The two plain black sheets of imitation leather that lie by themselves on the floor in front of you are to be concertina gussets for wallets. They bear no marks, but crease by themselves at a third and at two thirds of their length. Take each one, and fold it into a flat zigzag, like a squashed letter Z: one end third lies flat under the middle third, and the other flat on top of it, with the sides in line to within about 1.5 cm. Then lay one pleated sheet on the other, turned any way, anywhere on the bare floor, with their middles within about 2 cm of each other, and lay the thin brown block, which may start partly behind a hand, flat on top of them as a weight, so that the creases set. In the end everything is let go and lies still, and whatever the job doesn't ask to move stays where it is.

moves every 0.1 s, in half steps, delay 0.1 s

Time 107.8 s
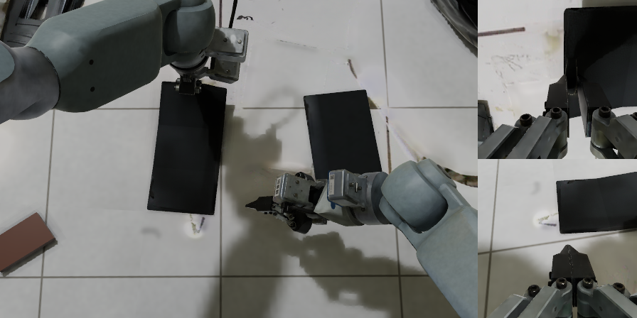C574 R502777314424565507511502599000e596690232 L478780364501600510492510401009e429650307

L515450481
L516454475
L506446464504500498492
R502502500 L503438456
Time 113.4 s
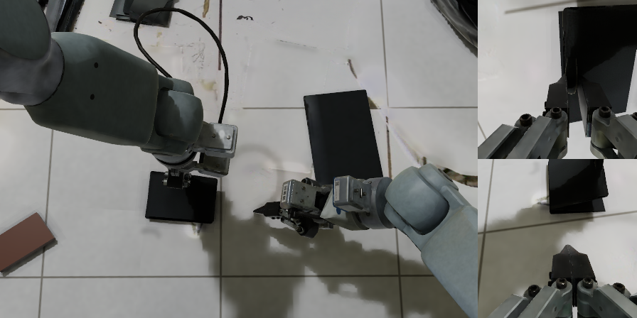C574 R506784313425566506510501600000e598689236 L475786325501600498492498400009e438628315

R502488498 L509514507
R500488498 L508516505
R502488500 L508516501
R502490500 L508514501e490520495
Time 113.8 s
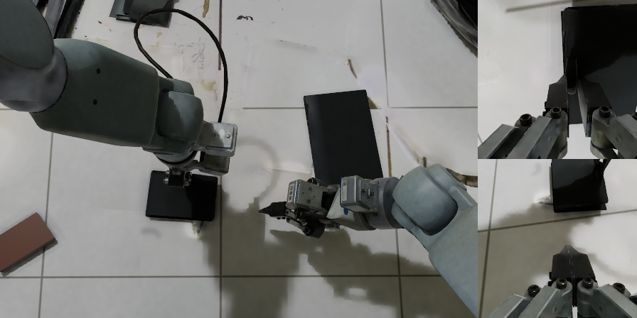C574 R508782312425566506510501600000e599688235 L475789326501600498493498400009e438632315

R500488500 L506512504e487522493
R502490498 L506512502
R502490500 L506512504
R498492498 L508510501
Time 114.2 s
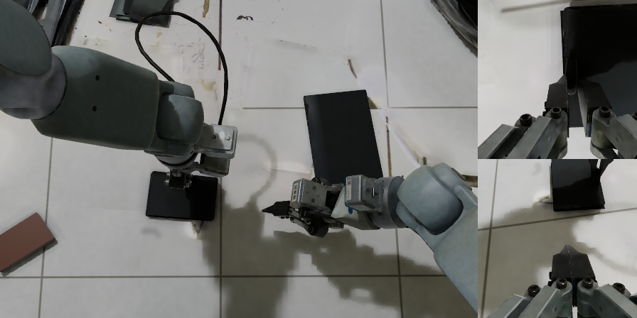C574 R510781312425566506510501600000e601687235 L475792326501600498493498400009e436635314

R496492500 L508504501
R494494498 L508500501
R496494500 L508498503
R496494500 L508498501
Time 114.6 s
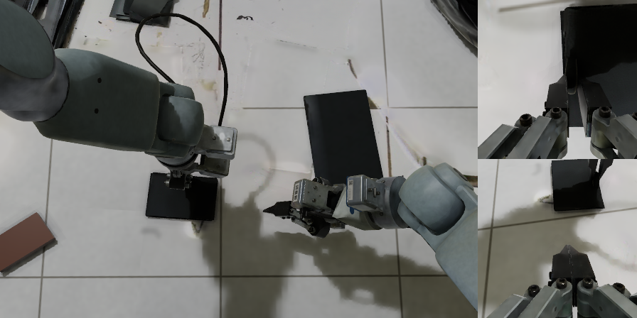C574 R510781312425566506510501600000e601687234 L475793326501600498493498400009e437636313

R496494500 L508498501
R496496500 L506498502
hold
hold
